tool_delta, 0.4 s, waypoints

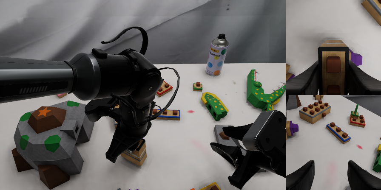R 161 367 242, -57 48 67, 71 -13 70, 43. L -47 393 257, -14 98 10, 51 -1 86, 31. Camera 471, -3 68 73, 100 5 0

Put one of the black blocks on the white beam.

R500500500500500500501 L498499511501500500489
